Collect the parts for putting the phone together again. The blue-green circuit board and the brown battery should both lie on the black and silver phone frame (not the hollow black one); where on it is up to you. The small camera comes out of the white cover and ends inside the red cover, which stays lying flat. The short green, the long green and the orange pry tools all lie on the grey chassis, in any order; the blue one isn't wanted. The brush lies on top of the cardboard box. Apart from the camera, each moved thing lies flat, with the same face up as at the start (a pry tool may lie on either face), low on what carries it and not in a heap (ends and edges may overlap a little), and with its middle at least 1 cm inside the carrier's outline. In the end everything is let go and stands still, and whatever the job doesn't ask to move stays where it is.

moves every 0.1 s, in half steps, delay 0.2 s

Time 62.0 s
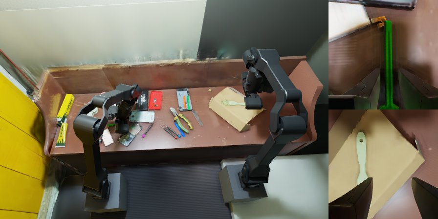C559 R590675367518598494485497401041 L435712357458591492491504599019

L500500500502500500481
L500500498500500500494
L500500498500500500495
L500500498500500500495
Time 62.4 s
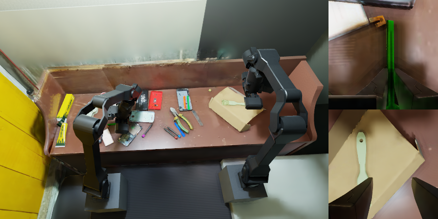C559 R590675367518598494485497401041 L435712358459591494491503600005

L500500498500500500495
L499474496
L501446494
L498426482
L498420470
L494414444
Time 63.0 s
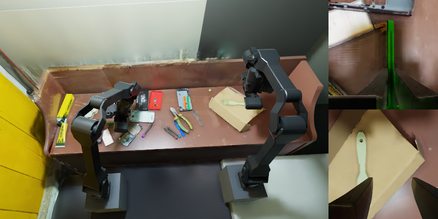C559 R590675367518598494485497401041 L435702355459591493491503600005

L492410426
L495448450
L499482484
hold
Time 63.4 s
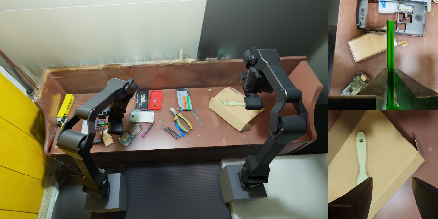C559 R590675367518598494485497401041 L434688344458591493491504600005

hold
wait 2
L503500505500502500495
L512502516500510498495
L526504533499520496495
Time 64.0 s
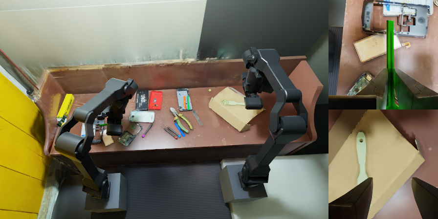C559 R590675367518598494485497401041 L434689345459591494491503600005

L541506549499530496495
L554508560501540494495
L566512568501548494495
L579514575501554496495
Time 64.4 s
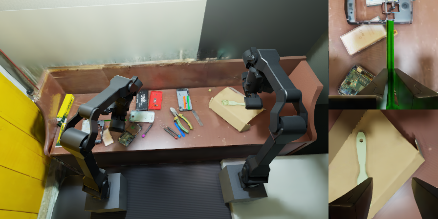C559 R590675367518598494485497401041 L443690355462592502515504599005

L593516580501560496495
L603518578501564496495
L610522577502566498495
L617524571504568499495
